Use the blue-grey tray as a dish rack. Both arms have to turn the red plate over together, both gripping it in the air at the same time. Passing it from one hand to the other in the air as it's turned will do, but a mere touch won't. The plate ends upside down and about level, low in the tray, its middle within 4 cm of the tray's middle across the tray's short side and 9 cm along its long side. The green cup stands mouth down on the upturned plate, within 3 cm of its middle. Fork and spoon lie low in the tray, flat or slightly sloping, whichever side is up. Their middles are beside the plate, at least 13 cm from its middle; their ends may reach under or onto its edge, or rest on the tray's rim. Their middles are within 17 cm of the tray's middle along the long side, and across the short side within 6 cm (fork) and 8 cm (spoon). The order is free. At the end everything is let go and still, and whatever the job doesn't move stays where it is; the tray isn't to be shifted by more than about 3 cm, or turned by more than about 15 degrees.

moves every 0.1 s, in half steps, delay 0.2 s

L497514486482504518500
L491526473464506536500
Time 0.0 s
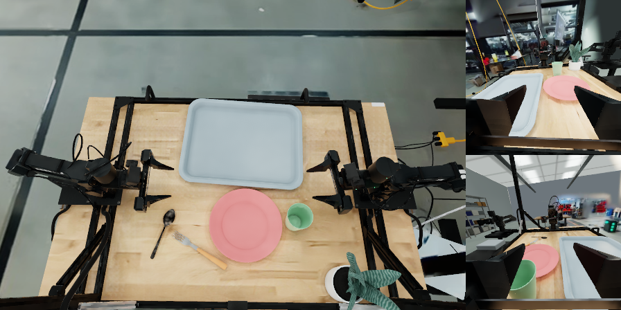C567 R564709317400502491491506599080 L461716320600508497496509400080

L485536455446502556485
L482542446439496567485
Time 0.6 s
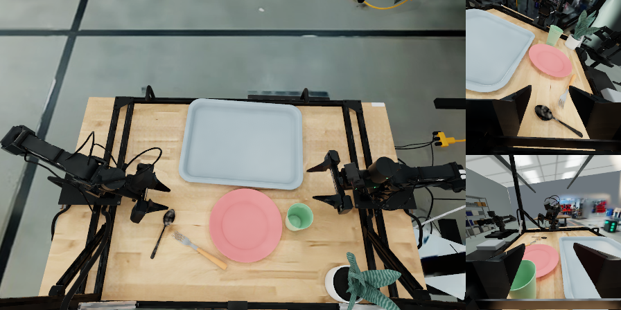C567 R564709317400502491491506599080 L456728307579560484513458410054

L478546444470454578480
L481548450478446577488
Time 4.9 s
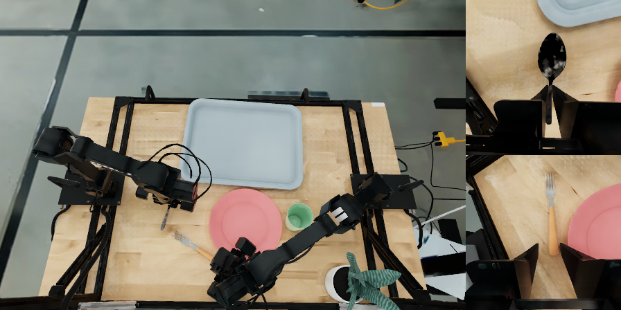C567 R497747262452586517553513584034 L456745312499600500597501474005

hold
L504496500
L504496500
L504498500
L504498498
L504496500
L504496500
hold
L504498498
L504498500
L504498500
L504496500
L504496500
R503516506523500508493 L515500531500498500495
R507532511548500517493 L527502564500496500495
R507538505535500512495 L539498600500494498495
R502534500513500505500 L546496616500494498495
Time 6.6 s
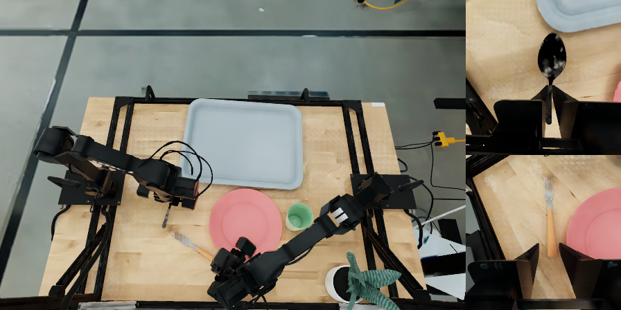C567 R498749264447579530552503585028 L458745318499600500597501476005

R498524502 L549492626502492498495
R498522502 L549490626502492498495
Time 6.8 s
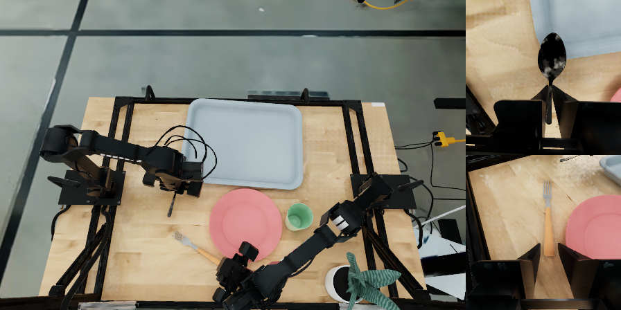C567 R498753263445577533551499586028 L462745330499600500598501479005

R500516500500500500472 L545492626500492498495
R500508500498500500472 L548494628500492498495
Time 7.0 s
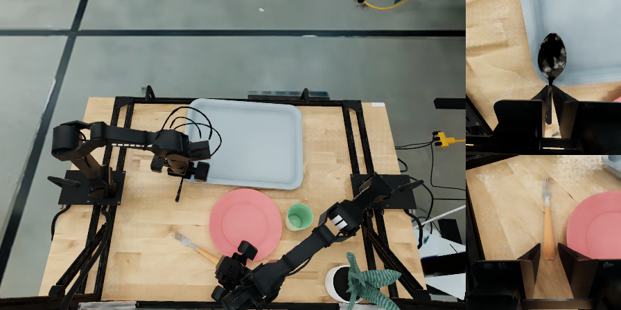C567 R498755264445576534551499586028 L467745342500600500598500481005

R502504500500500500482 L548502628502492498495
R500506500500500498482 L548508628502490498495
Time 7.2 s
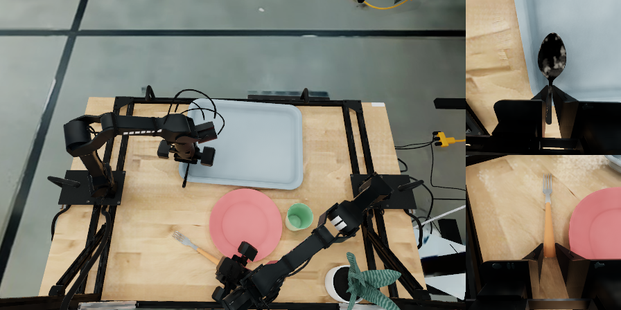C567 R498756264445576534551499586018 L471745355500600500599500484005

R500500498500500498482 L541528606502490498495
R500494500 L534542589502490498495
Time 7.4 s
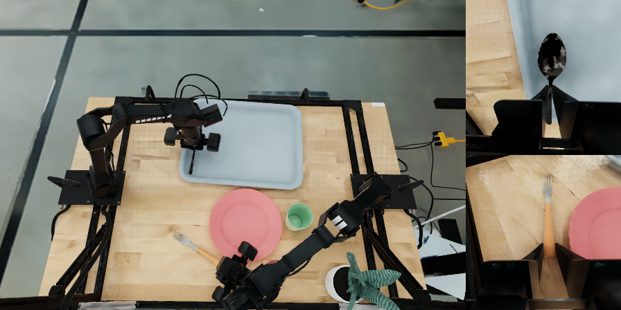C567 R498756264445576534551499586018 L476746368500600500599500488005

R499468506 L519542548500494500495
R496438515 L512530521
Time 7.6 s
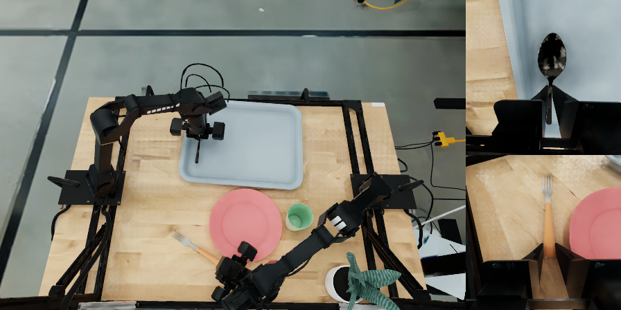C567 R498756264445577534551499586018 L479751376500600500600500491005

R506430554 L507514505502498498523
R517438585 L504506502502498498523
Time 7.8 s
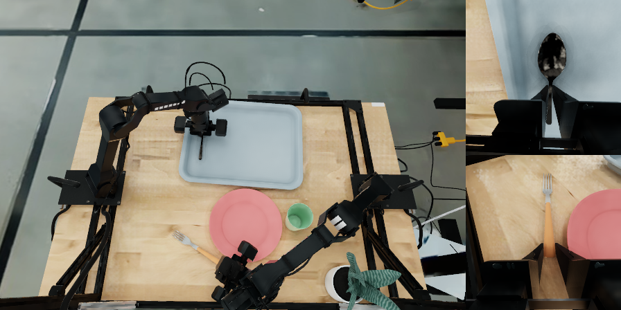C567 R498751265446577534552498586018 L479754379500600500600500492005

R535460605500510500490 L504500502500500500519
R548474608500520498490 L504498502500500500505
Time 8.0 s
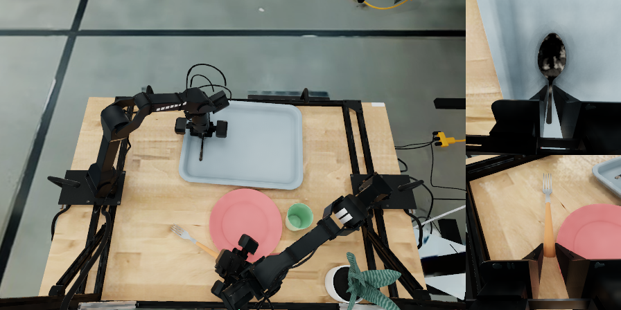C567 R499744273446577534552499586018 L479755379500600500600500492022

R557484605498530498490 L504496502
R559492606498536498490 L502498502
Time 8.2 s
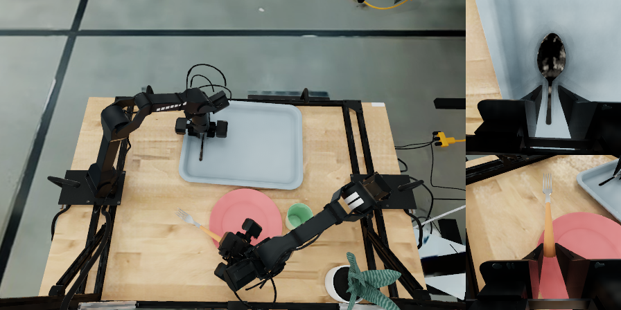C567 R504741284448577537557499582018 L480755379500600500600500492025

R556494597498538498490 L502498504
R553498585498538498490 L502498502
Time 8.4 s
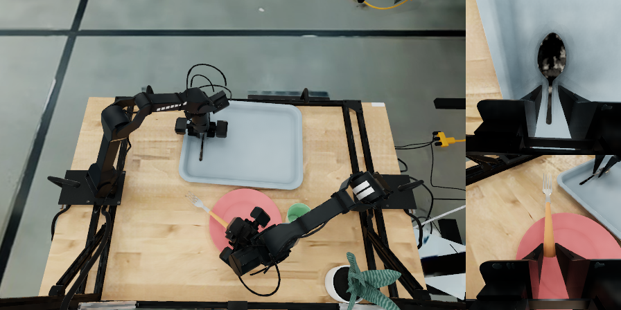C567 R509739294454578542566499575018 L479755379500600500600500492025

R531500547498522500490 L504498502
R510500515500508500490 L502498502
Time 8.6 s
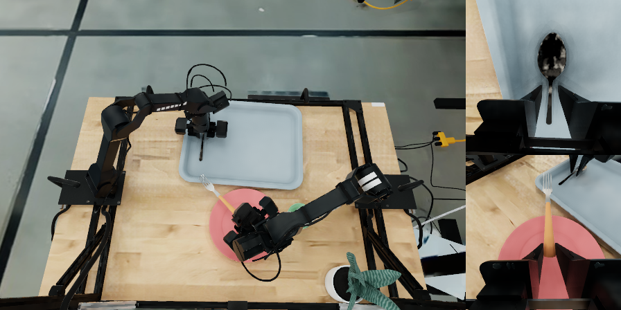C567 R515739303460578548576499565018 L480755379500600500600500492025

L502498502
L504496502
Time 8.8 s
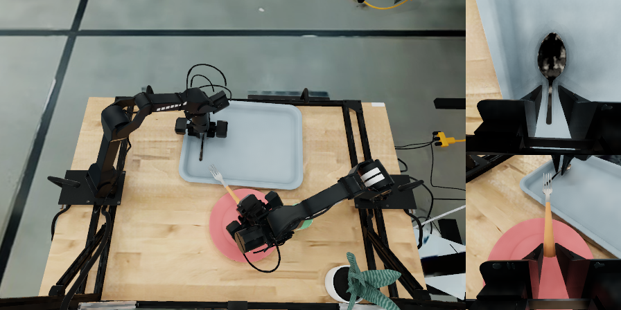C567 R516739305462578549578499562018 L479755379500600500600500492025

L504496502
L504496502
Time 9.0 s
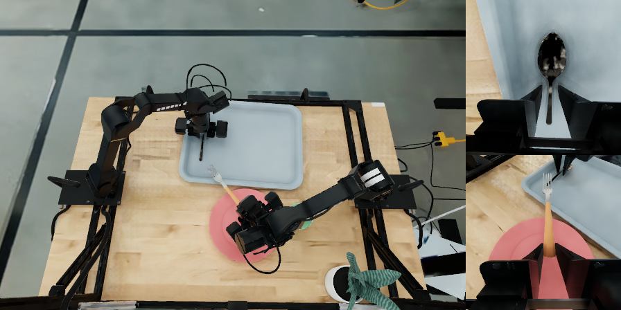C567 R516739305462578549578499562018 L479755379500600500600500492025

L504496504
L502498504
L504498502
L504498502
hold
L502498502
L502498504
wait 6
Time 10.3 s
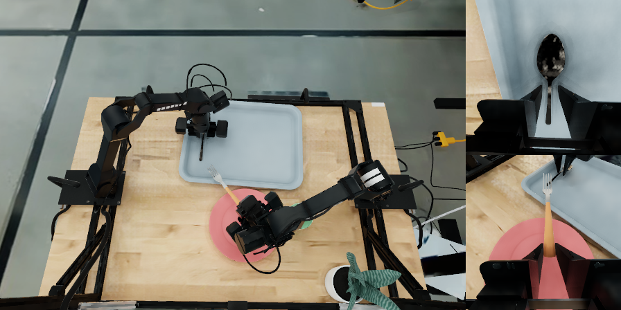C567 R516739305462578549578499562018 L480755379500600500600500492025

R523506528500512500490 L501470492
R546514553498524498490 L501440486502500498500
R569516583498534498490 L504432439508504483517
R581514598500540498490 L507442399513506470517
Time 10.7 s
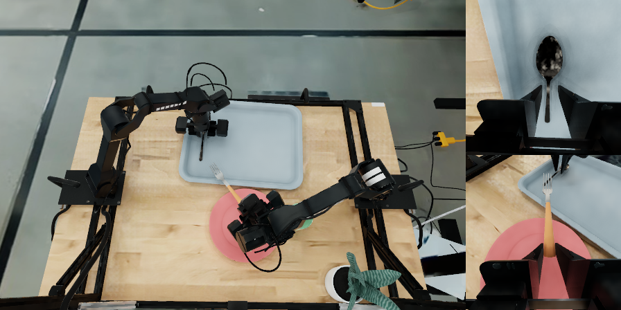C567 R520740310466578552583499556018 L480750378501600500600499492025

R588514605500542500490 L513460372512508459524
R589514603502542500490 L512470370509508455516
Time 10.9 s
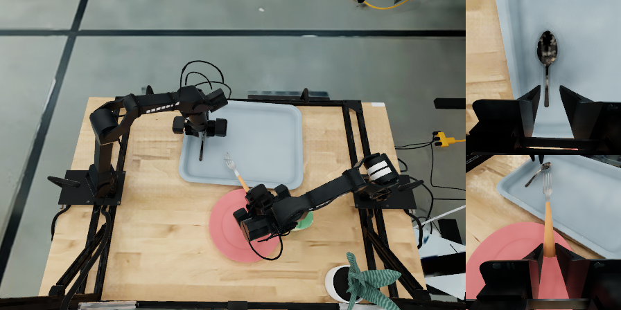C567 R528741320474579556589498545018 L481744368510599505599491490039

R587520603502544500490 L512480366503510451522
R585526602502548500490 L514482362497512450515
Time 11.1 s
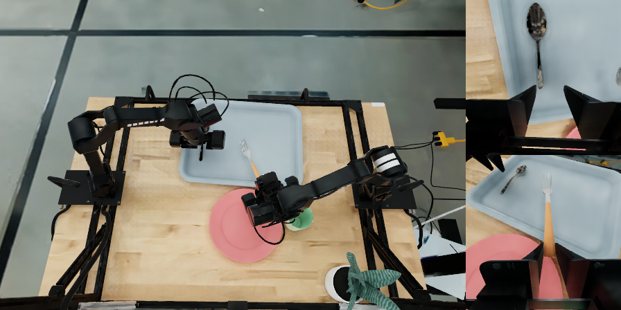C567 R537742330482578560595498530018 L482740355526596508596475487052

R573546583502548500490 L514488362491514449521
R557560566504548502490 L516492364484514447514
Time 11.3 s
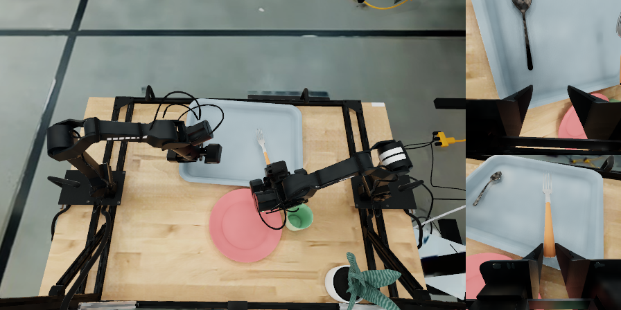C567 R546745341492578563599498515018 L483738342542590507590459483064

R532554535504530502490 L520502361477516452510
R511538513502512500490 L522506363473516455500
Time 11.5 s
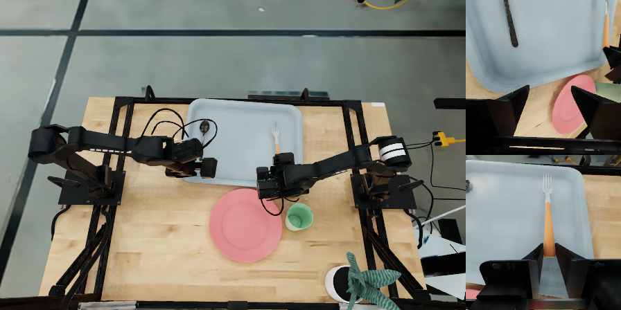C567 R552750347503577564600498498018 L485738328558581500580443481075

R500520502500502500514 L522518389477512468500
R500508500500500500509 L523528413484510480500
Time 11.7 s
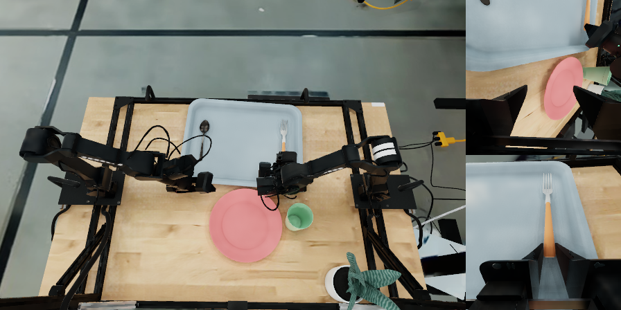C567 R554754349506576565600499492018 L487738314570571490569429482077

R500502500500500500508 L514520458493504491500
L505506487
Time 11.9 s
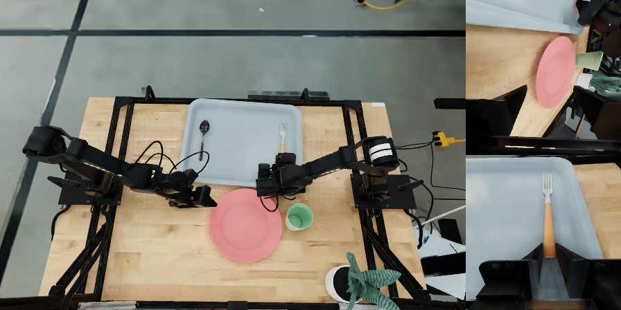C567 R554755349506576565600499492027 L489741305575564483563423485077

hold
hold
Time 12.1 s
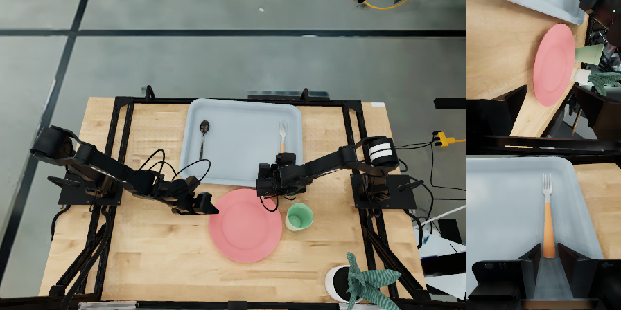C567 R554755349506576565600499492027 L490742303576563482561422486077

hold
hold
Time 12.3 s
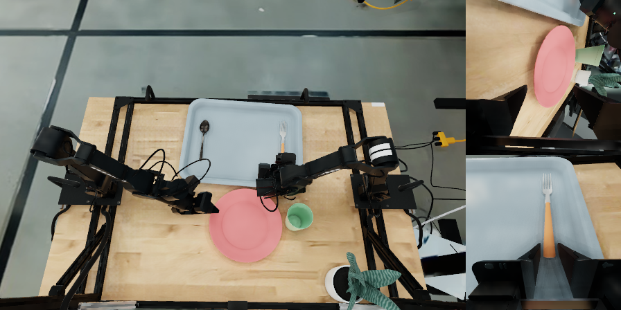C567 R554755349506576565600499492027 L490742303576563482561422486077

R502468498 L514514495
R502434498500498500500 L529526491
R498396484500476498505 L537524490
R495378470500454496505 L539516490
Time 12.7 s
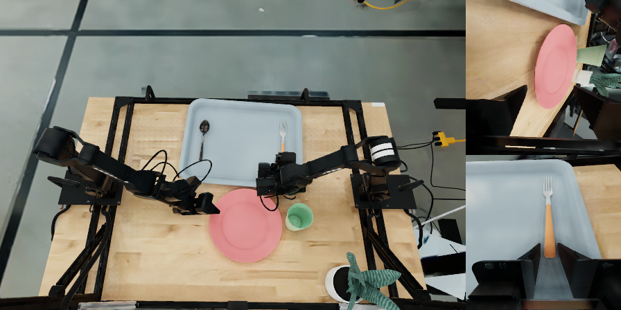C567 R554749349506576565600499492027 L493745303575563482561423485077

R494368460503434494508 L531510493
R494368458507424493506 L525506493
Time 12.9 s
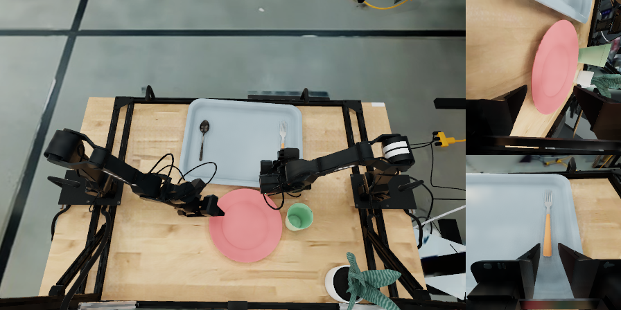C567 R553737346497576565600498507031 L496746302575563482561423485077

R491370455515416492509 L510502497498500498480
R489370451521412494506 L496498500498500498480
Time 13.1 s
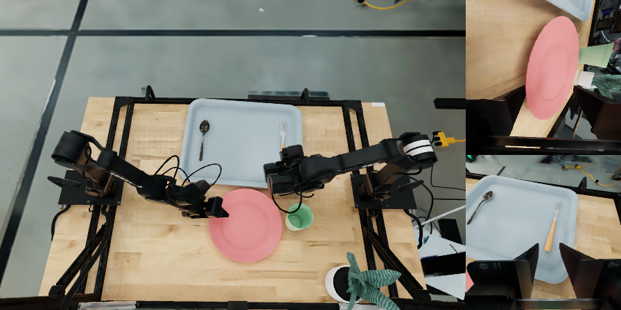C567 R552724342482575563594495533036 L499747301575563482561422485077

R489372451532412497507 L488496501500500500466
R487372453538412500505 L488492501500502500477
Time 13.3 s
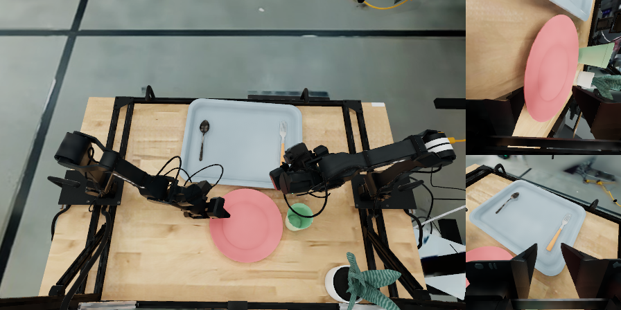C567 R551711337465572560580490559041 L499747301576563482561422486061

R480392464536430502500 L488490503500500500466
R473410473532446503500 L488488503500500500476
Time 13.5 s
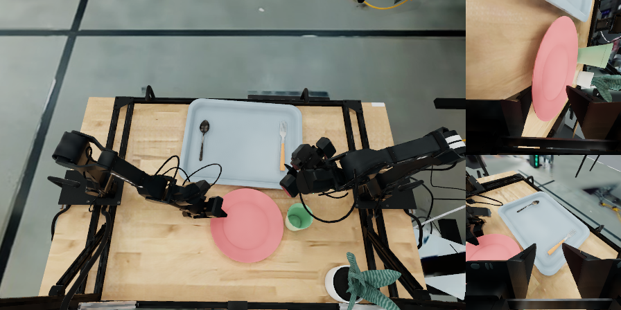C567 R549699332447565554558481579045 L498746301576563482561422485042

R482454486516472502500 L490486501500500500467
R495484494504490502500 L492482503500500500478
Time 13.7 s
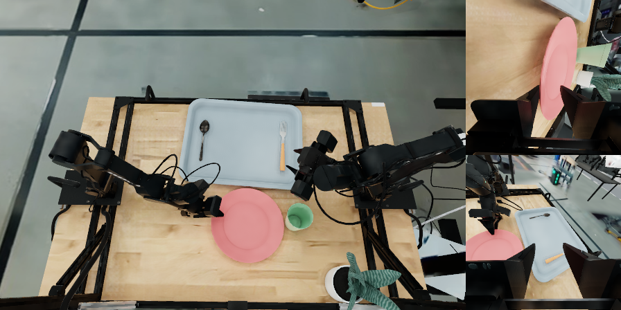C567 R546690330436559550542472586045 L497745302576563482561422486022

L494478501500500500490
L494476503500500500495
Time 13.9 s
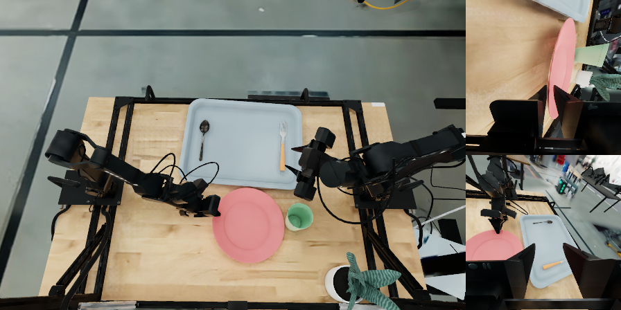C567 R545687329434558548537470588045 L496744302576563482561422486005

L481442512528508495495
L470408521557514492495
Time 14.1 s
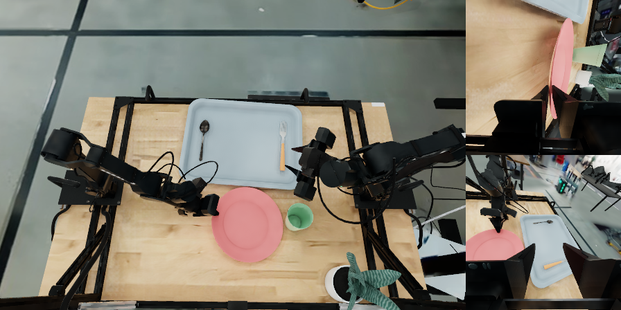C567 R545687329434558548538470588045 L495742302575563482562423485005

L477390545584522493495
L489386564594524496495
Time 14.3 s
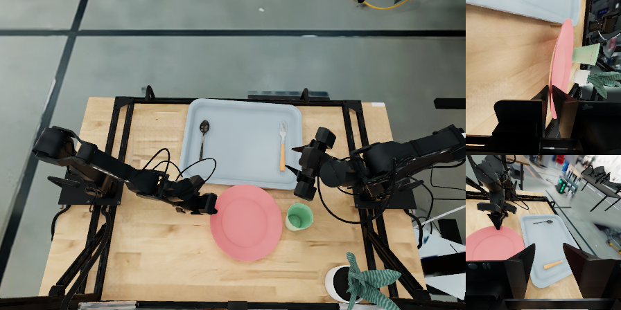C567 R545687329434558548538470588045 L492733304576564489558425468005

L509392584599526502495
L520400592597526508495
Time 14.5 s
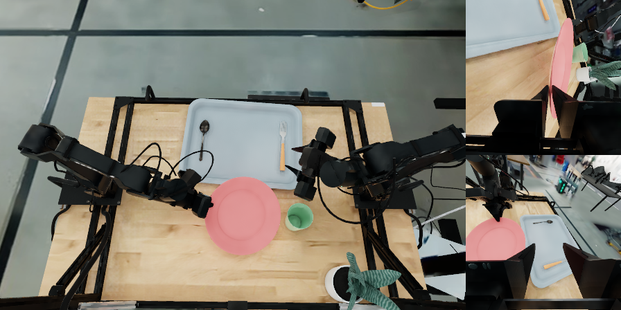C567 R545687329434558548538470588045 L491722310577564503553440441005

L526406598596524518495
L529410600597524524495
